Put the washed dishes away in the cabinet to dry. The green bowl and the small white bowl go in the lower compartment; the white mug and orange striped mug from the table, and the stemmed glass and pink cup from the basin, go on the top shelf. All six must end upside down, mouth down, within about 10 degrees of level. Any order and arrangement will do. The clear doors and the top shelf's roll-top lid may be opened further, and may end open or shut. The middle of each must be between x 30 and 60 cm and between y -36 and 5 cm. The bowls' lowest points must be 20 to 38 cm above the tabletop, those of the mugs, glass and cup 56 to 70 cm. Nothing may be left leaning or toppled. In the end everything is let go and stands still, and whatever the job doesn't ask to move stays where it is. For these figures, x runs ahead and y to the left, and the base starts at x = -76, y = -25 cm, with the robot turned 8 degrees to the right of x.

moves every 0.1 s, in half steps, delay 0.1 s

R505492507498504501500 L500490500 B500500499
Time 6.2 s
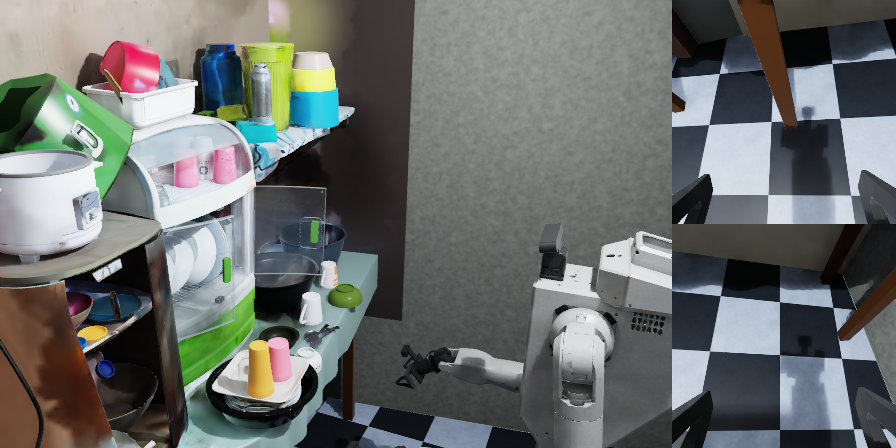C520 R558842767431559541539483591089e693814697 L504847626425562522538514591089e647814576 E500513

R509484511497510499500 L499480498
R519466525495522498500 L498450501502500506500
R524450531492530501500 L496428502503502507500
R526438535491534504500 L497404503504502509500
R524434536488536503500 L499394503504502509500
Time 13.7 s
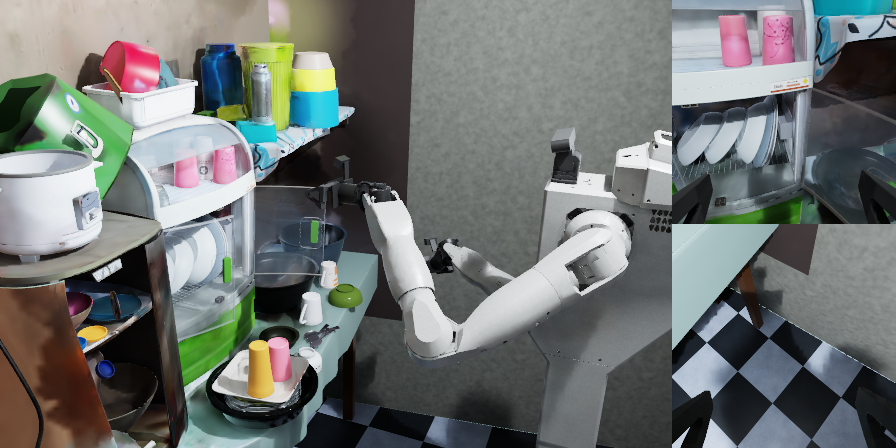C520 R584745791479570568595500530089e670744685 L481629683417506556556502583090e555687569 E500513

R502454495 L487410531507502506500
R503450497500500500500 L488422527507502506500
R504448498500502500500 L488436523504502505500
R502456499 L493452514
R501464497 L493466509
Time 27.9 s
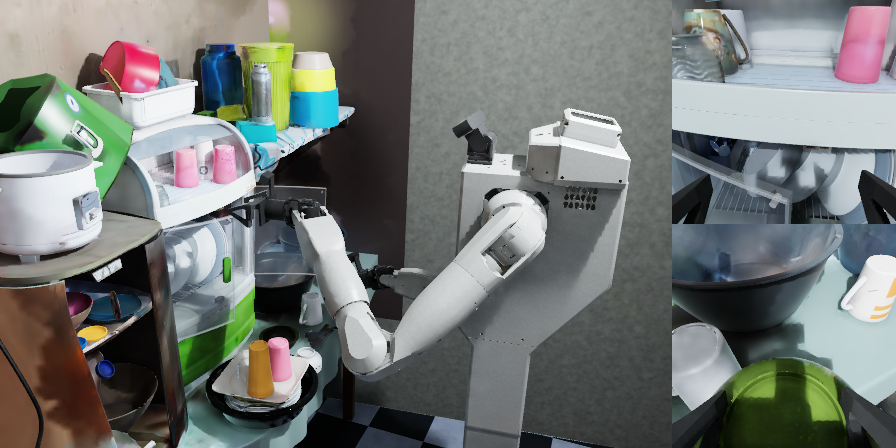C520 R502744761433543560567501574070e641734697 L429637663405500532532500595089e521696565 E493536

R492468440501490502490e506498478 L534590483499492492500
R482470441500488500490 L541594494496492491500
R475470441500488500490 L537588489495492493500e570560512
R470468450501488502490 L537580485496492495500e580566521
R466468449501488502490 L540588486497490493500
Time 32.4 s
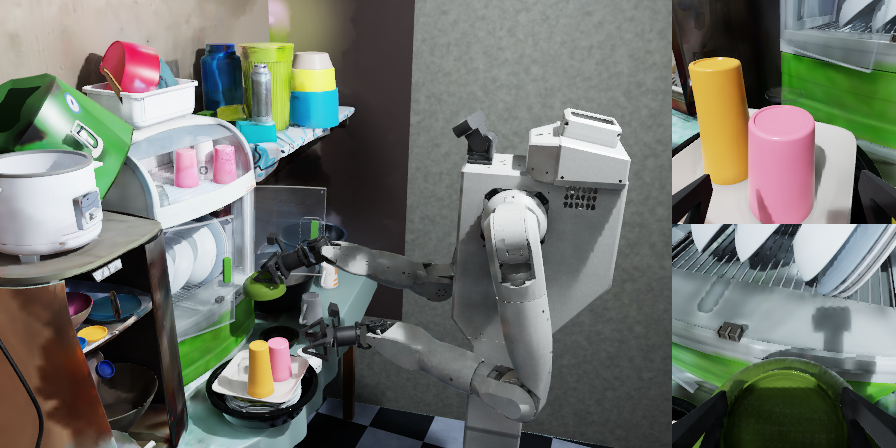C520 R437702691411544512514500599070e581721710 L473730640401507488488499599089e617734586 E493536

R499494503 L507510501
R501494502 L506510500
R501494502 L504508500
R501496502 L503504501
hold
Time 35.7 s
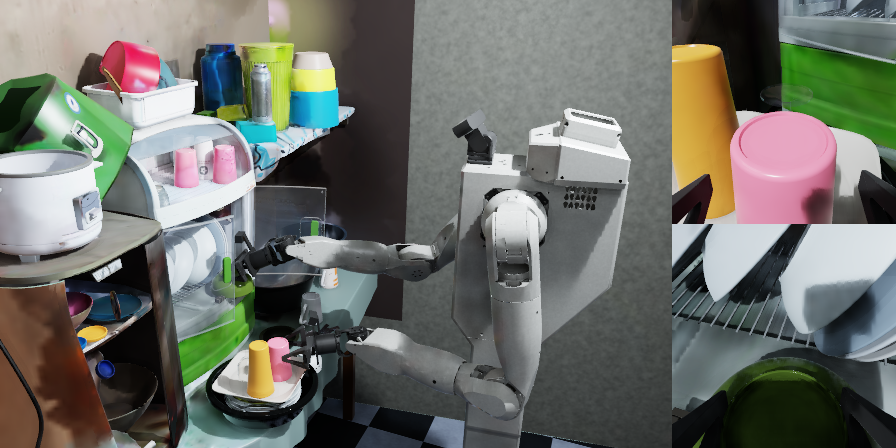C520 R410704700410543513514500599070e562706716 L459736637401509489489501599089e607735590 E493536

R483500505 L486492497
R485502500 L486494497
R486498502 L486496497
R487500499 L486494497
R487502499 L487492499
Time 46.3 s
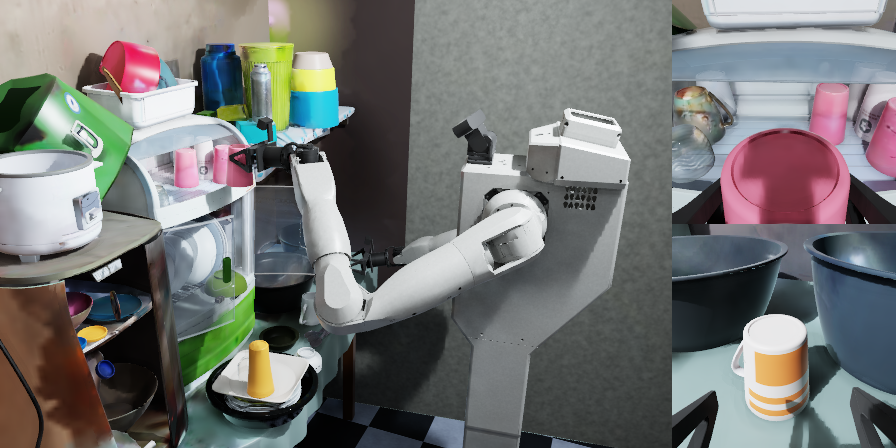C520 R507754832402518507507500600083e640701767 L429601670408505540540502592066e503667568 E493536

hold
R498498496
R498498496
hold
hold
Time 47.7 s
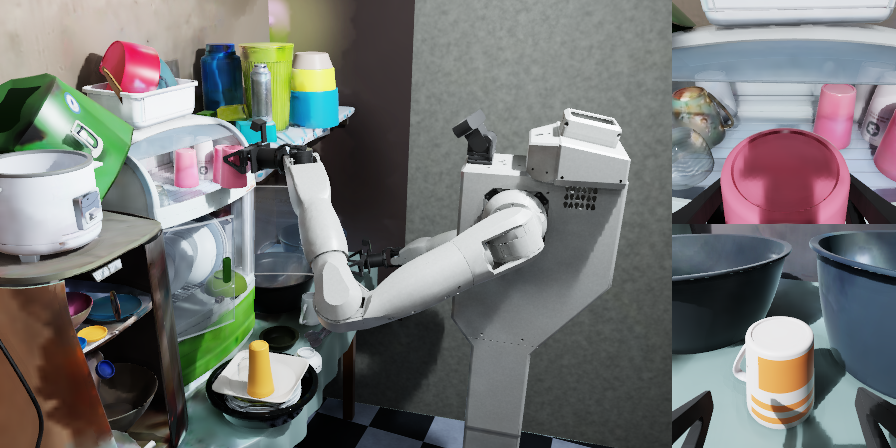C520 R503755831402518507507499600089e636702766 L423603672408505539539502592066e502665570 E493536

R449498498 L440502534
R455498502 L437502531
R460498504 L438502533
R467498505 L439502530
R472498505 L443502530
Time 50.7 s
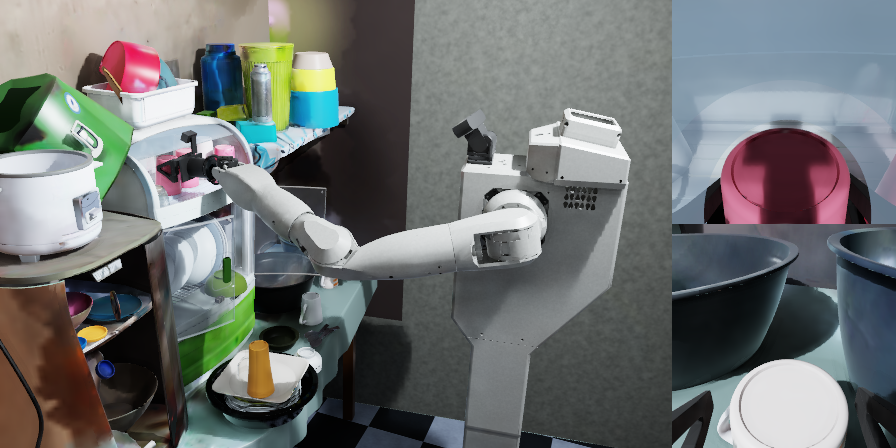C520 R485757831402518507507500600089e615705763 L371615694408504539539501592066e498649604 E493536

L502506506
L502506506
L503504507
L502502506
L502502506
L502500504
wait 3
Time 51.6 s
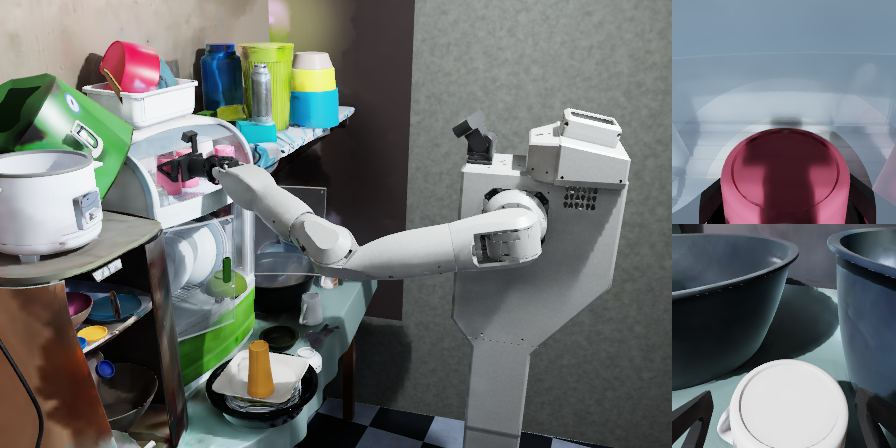C520 R485757831402518507507500600089e615705763 L371615694408504539539501592066e498649605 E493536

R500496500
hold
R500498500500500500461 L500502500500500500520
R500498500500500500461 L500502500500500500520
R500496500500500500475 L500502500500500500516
R500498500500500500485
R500498500500500500485 L508496488
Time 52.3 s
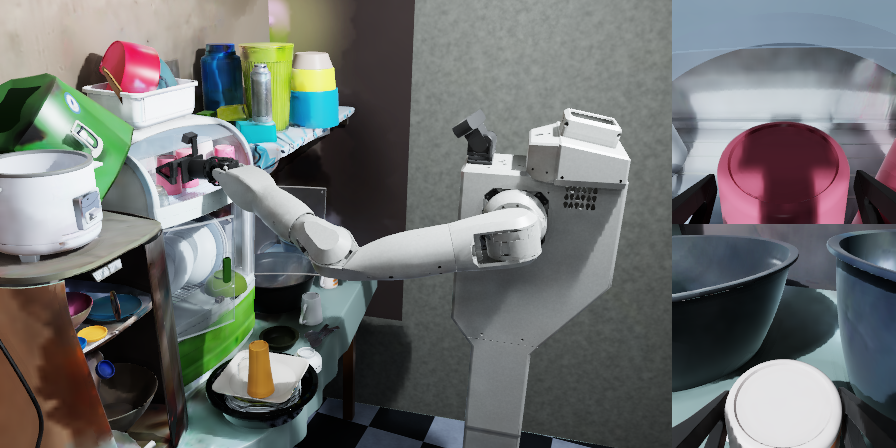C520 R485757831402517507507500600066e615705763 L371616695408504539539502592084e498650604 E493536

R500496500500500500485 L516494480
R502488495 L536498472
R502482490 L548500458
R505466465 L559502460
R510454457 L563504465
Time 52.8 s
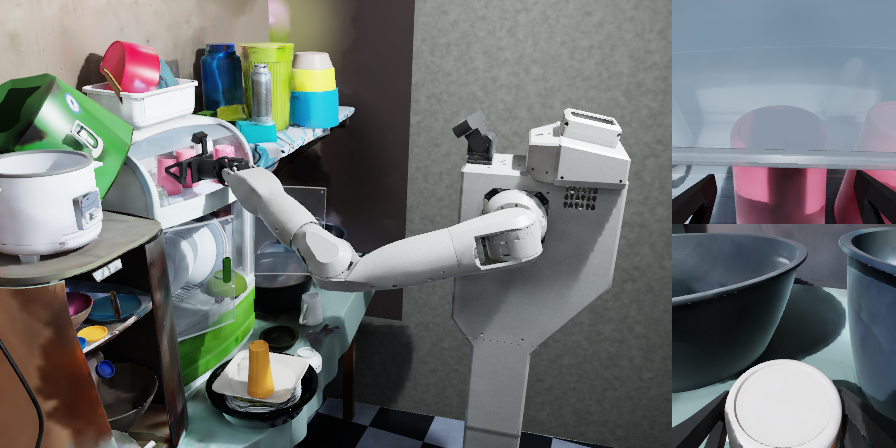C520 R484756828402519507507501600066e618705763 L380615691408504540540502592084e498655597 E493536

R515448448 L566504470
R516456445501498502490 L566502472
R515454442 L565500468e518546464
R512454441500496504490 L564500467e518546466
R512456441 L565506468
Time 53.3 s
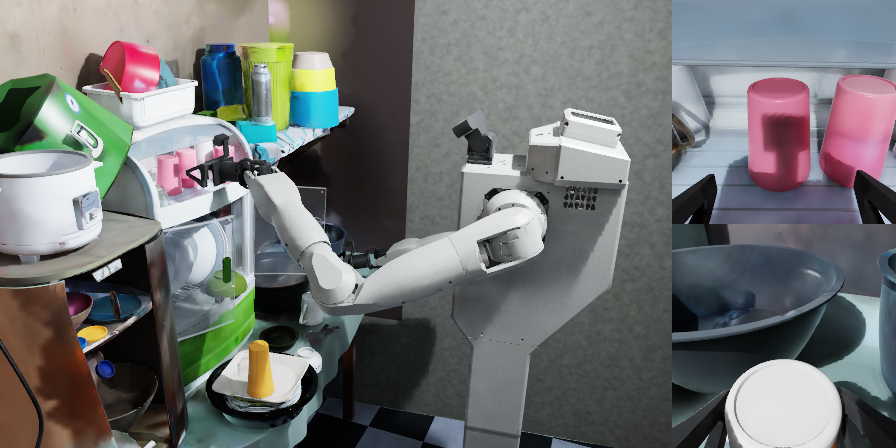C520 R488749814402520506506500600066e634704764 L397615685408504540540501592084e501666585 E493536

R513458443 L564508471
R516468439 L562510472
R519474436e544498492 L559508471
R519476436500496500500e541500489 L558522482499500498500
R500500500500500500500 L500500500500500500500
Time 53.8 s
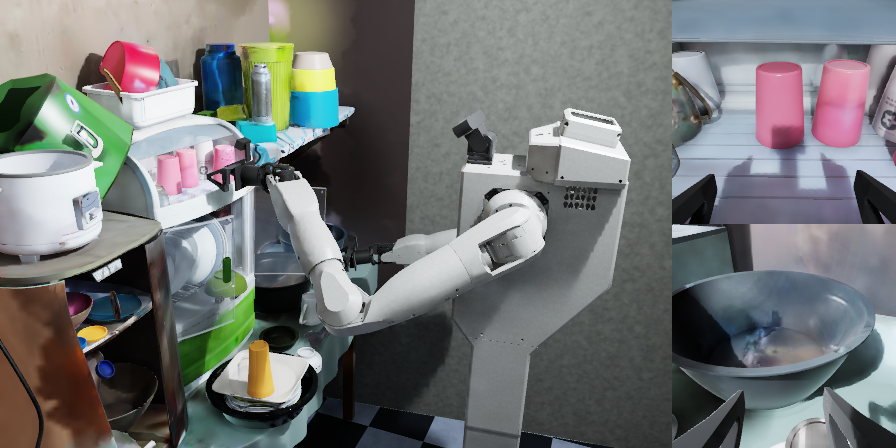C520 R490737801401516505505500600049e644703765 L413617679408504540540502592084e505674578 E493536

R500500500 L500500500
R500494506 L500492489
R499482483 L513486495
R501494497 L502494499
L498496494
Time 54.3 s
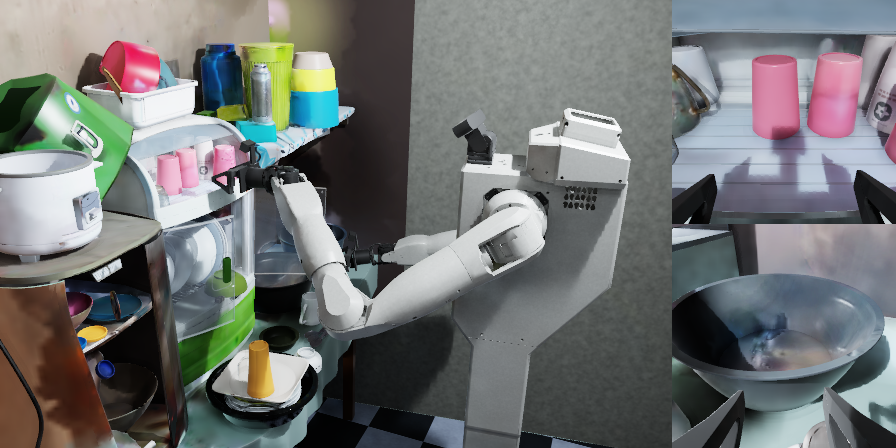C520 R490736798401516505505501600049e645704764 L415618679408504540540502592084e506676577 E493536

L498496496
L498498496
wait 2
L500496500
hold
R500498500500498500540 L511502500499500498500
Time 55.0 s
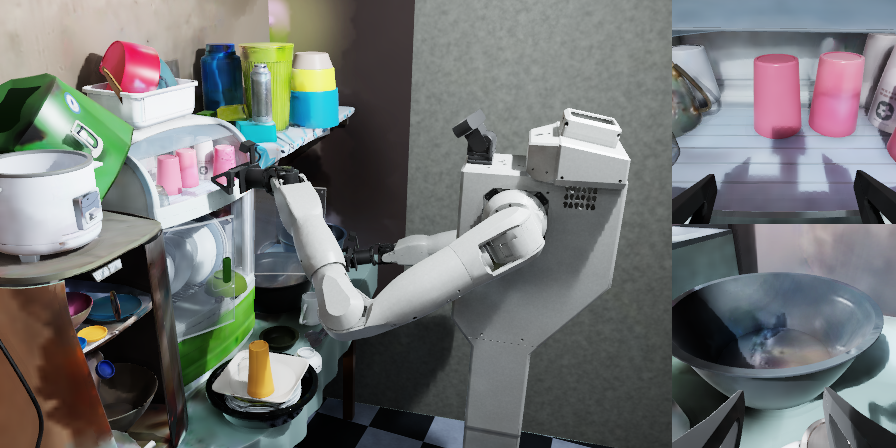C520 R490737799402517505505500600049e645703764 L415619679408504540540502592084e506676577 E493536

R500498500500498500540 L521508498
R502502506500498500526 L538524502498502496500
R505508507501498502507 L550542505496502495500
R512522514 L551554509496502495500
R519534520500498500500 L550558511498502494500e533552506
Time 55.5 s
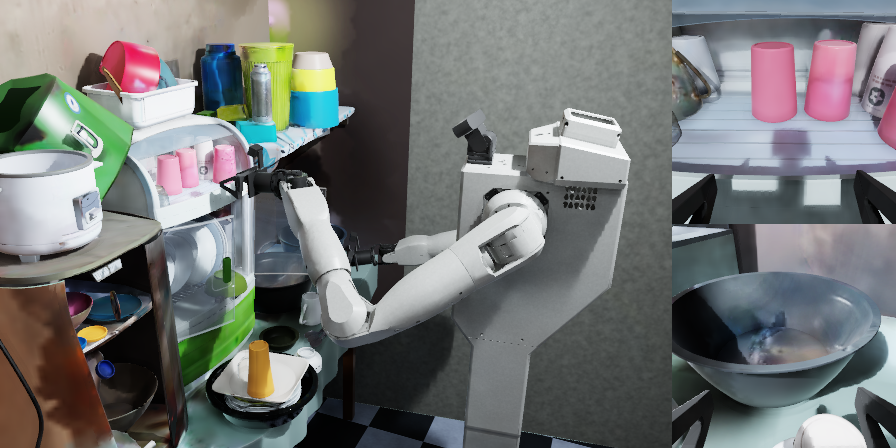C520 R492738801401515504504500600089e645703764 L423624679408506539539502592084e509682575 E493536

R523542525499496498500 L547564513498502494500e537556511
R526548526 L544568512498500494500
R523546525499496498500 L547568515497502493500
R520542522 L542562508498502494500
R512536519500496500500 L538562503498502494500e543552504
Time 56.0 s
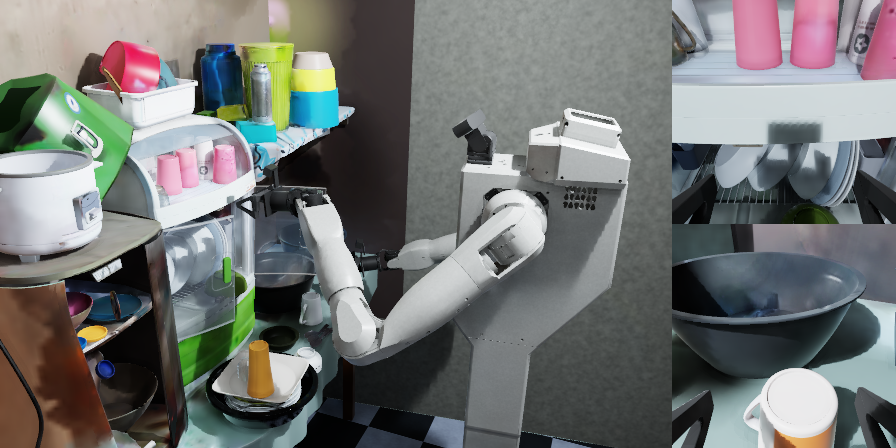C520 R498749807401517501501499600089e645704764 L432639680409511540540502592084e516692575 E493536

R502528514 L537564500498500494500e546554507
R484516509 L538572502499500492500
R474510505 L543574510499502492500
R469504498 L535568501497500493500
R468500496 L533566497498500494500e554548504
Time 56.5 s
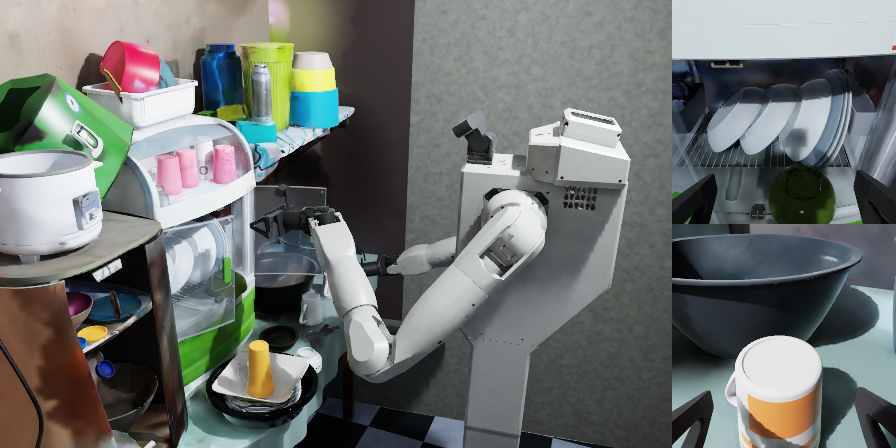C520 R497756811401517500500499600089e640706762 L441655680409516539540502592084e526703574 E493536

R471498497 L533562495498500494500e559552506
R474498496 L536572498499502492500
R479498496 L542576508498504490500
R481500495 L537568500497502493500e555538501
R483502496 L533564495497500493500e560540503
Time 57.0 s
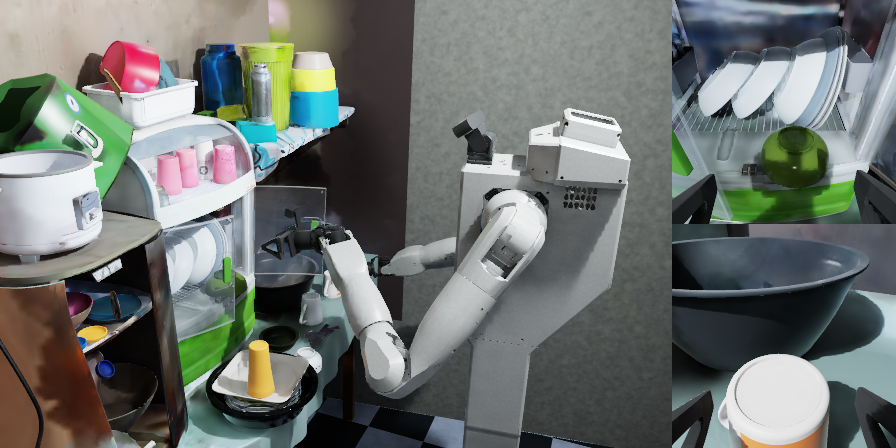C520 R492756811401516501500499600089e635707761 L448671679410521539540502591084e537713572 E493536

R485500495 L533568497499500492500
R489500494 L542572506498502490500
R491500495 L537566500497502493500e558532499
R493500494 L533564497498500494500e562532504
R496500495 L534568499499500492500
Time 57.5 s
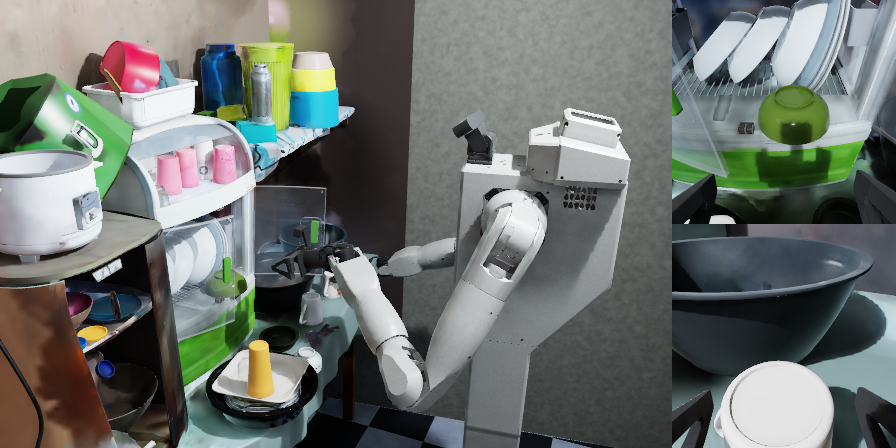C520 R489756811401516501500499600089e632708761 L455687677411526538540502592084e549721571 E493536

R496498495 L539572505499502492500
R498498494 L532566499500500494500e558524499
R498498496 L531564496498500494500e562524504
L533570497499500492500
L538572503498502490500
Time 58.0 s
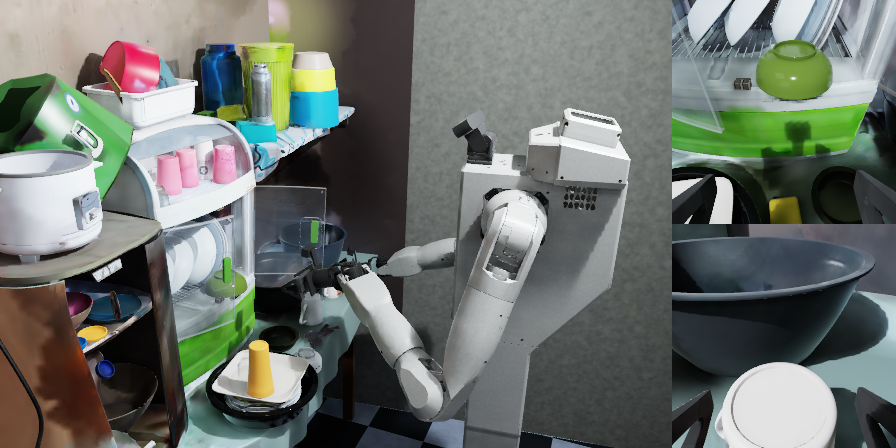C520 R489756810401516500500499600089e632708761 L464705676413532537540501592084e564727570 E493536

L533570497497500493500
L534566494498500494500e561516500
L534566492498500494500e567518504
L541572494499498492500
L544570501499500492500
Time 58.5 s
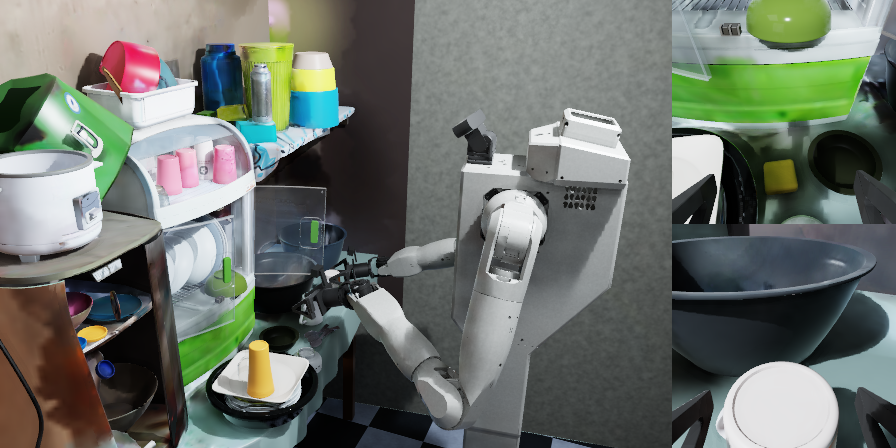C520 R489756810401516500500499600089e632708761 L472722675414536536539501592084e576730568 E493536

L538566497498502494500
L534564494498500494500e553506497
L529562492e555508503
L531562496500498494500
L524538505
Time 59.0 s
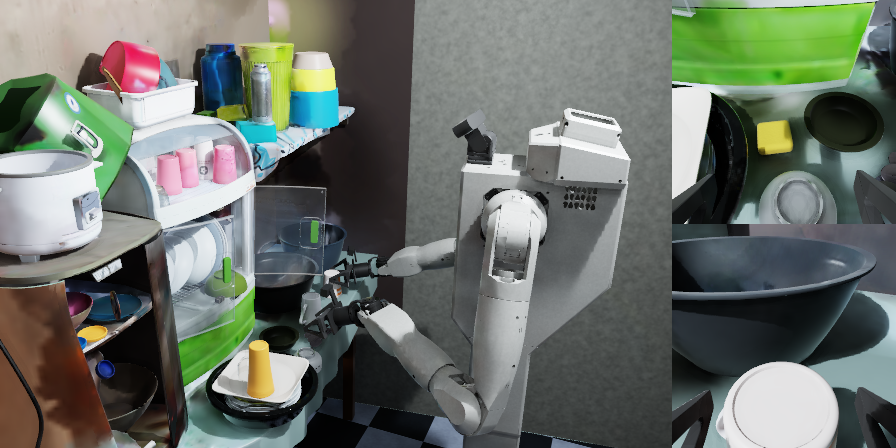C520 R489756810401516500500499600089e632708761 L480737674416540536539500592084e586732567 E493536

L513528501
L511526500499500498500
L507520501e518500507
L507520501e519502509
L508524503
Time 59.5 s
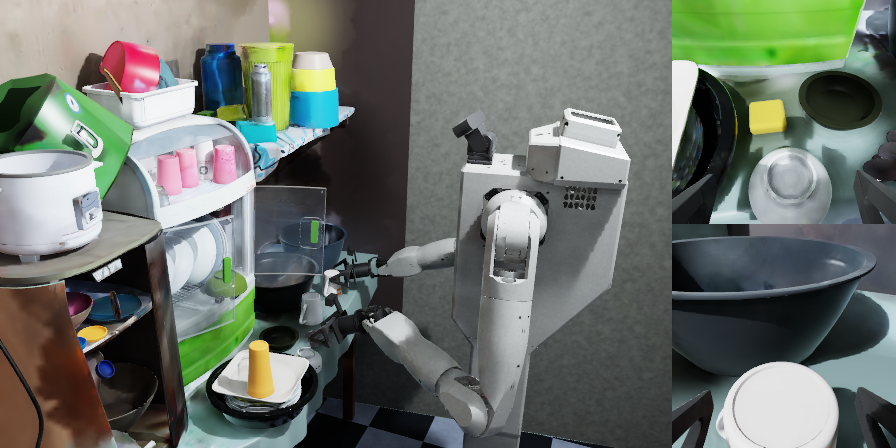C520 R489756810401516500500499600089e632708761 L482743674416541536540501592084e590733566 E493536

L506518504
L502514504
L500510504
L502512506
L500510506
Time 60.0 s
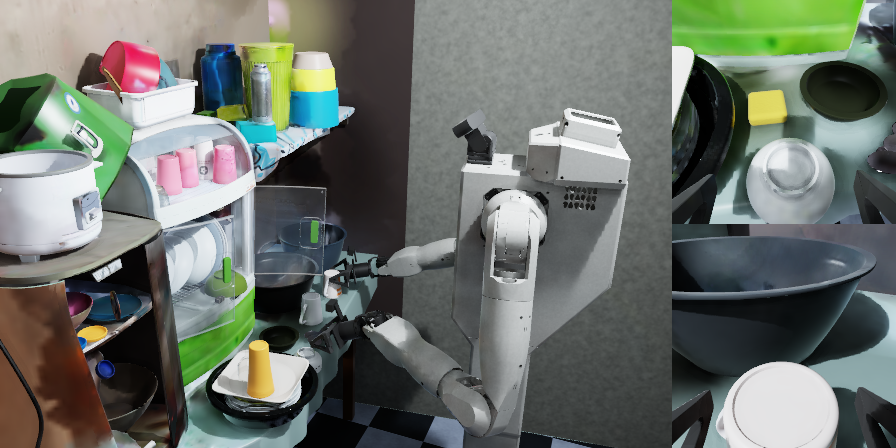C520 R489756810401516500500499600089e632708761 L482747673416542535539500592084e592733567 E493536

L499510507499502498500
L497508508
L496504506e503500512
L498500505e506500510
L500496506
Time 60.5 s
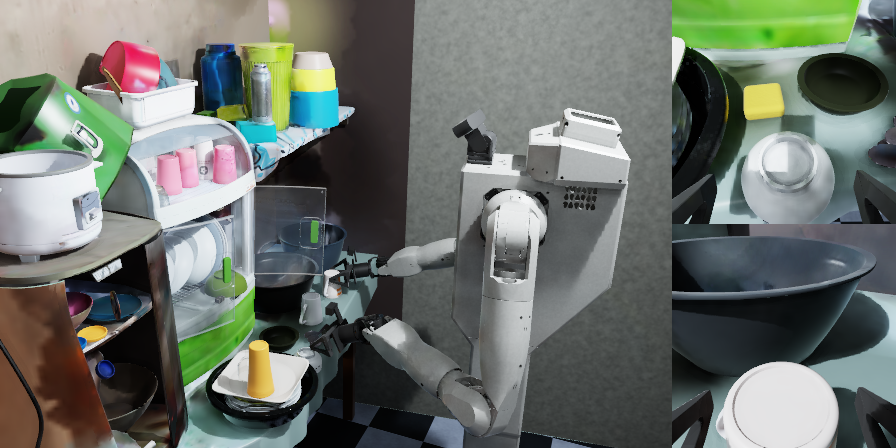C520 R489756810401516500500499600089e632708761 L482749675417542536540500592084e592733568 E493536

hold
hold
hold
R500498500499500498461 L495504504500500500489
R500498500499500498461 L490510506500500500489
R500496500500500500475 L478518509500500500495
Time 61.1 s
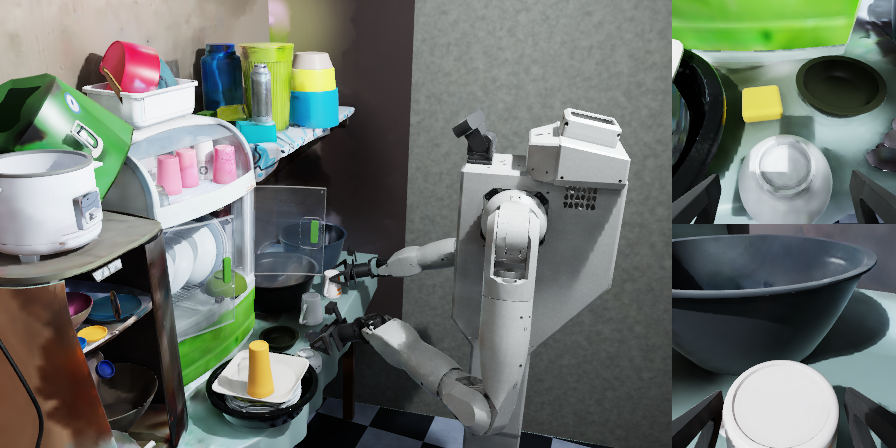C520 R489757810401517500500500600070e632708761 L482751675417543536540500592075e592733569 E493536

R500496500500500500485 L471522514
R500496500500500500485 L468518516
R500496500498500501485 L469514513
R500488494 L474514511
R502480488 L478512509
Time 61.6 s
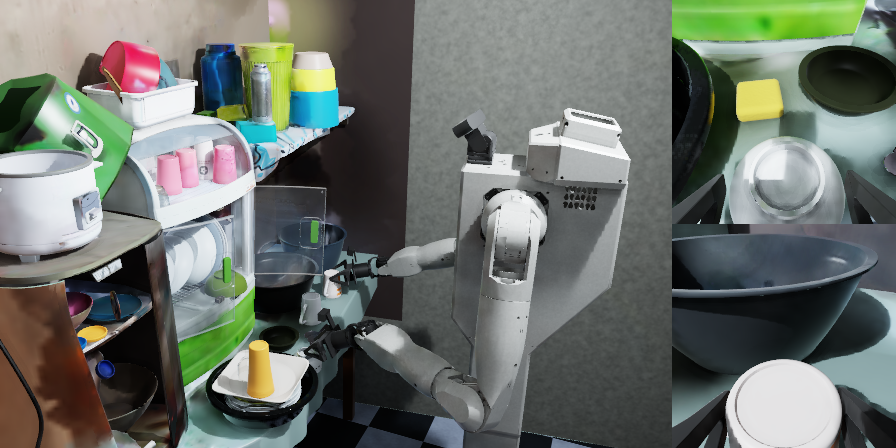C520 R489757810402517500500500600066e633708761 L476758677417543536540500592073e589733572 E493536

R505462465 L482510510
R511446454 L486508508
R509452466 L490502506
R511458463501498502490 L492502506
R509450455 L492504506
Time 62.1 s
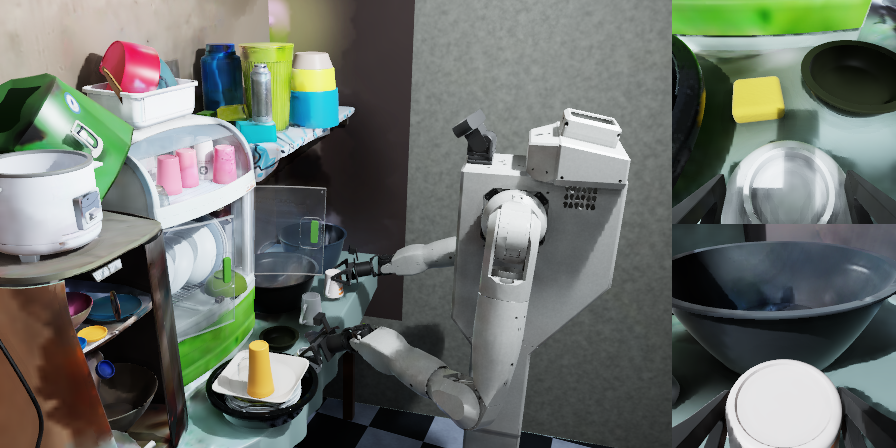C520 R491751800402519499499501600066e640707762 L473761678417543536540501592073e586733574 E493536

R506456463 L493500505
R506462463 L493500505
R509458459501500502490 L492500506
R510446442 L492500506
R511450439500496504490e534494494 L493498505
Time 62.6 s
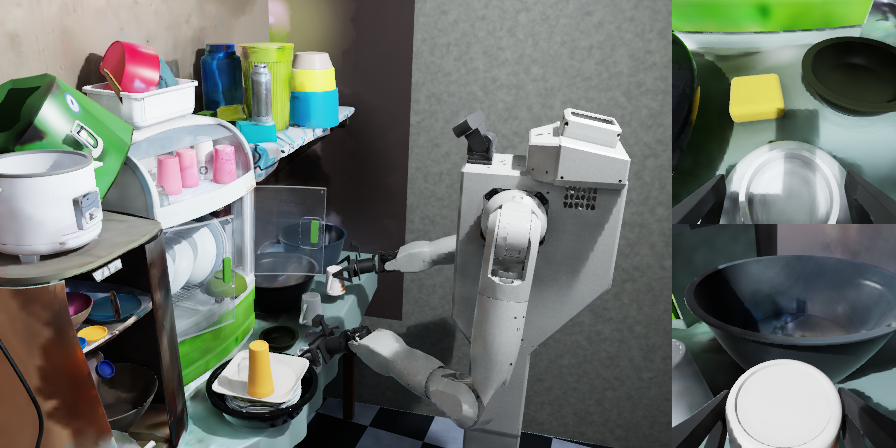C520 R493743789402519499499500600066e648705762 L472763679417543536540501592073e586733575 E493536

R512452441e531496491 L497494503
R512450441 L497494503
R512454434501496502490 L497494503
R512454436 L497494503
R512450445 L499494503
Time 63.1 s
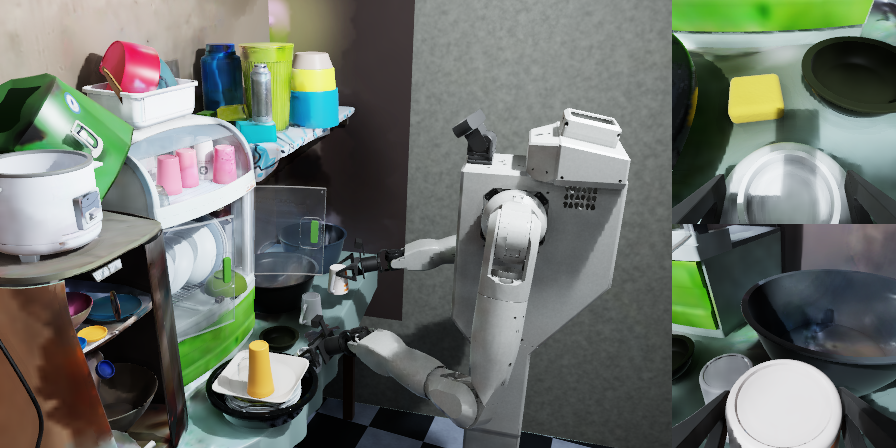C520 R496735773402518497497501600066e656703761 L471764679417543536540501592073e585733576 E493536

R510446446 L499494503
R509448440502496504490 L500496500
R509450438
R510450442e516504487
R511446443500498504490e515506485
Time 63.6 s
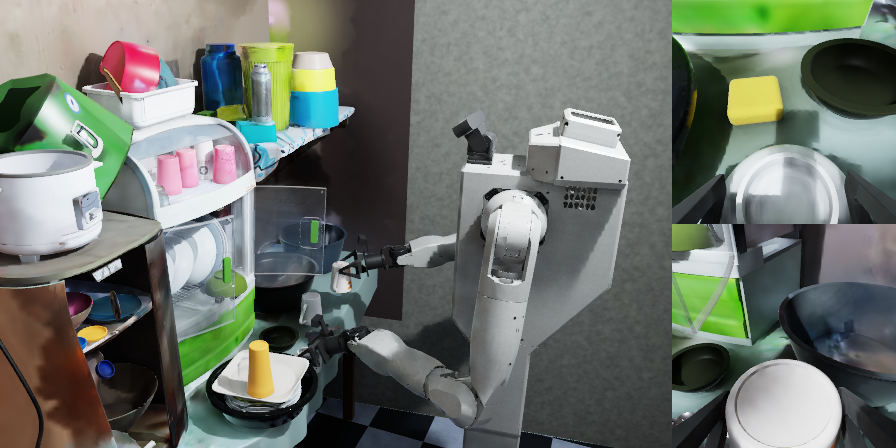C520 R499725759402519495495500600066e660702761 L471763679417543536540500592073e585733576 E493536

R510444442
R510450435499496503490
R507460454
R503456455
R505452450502498504490
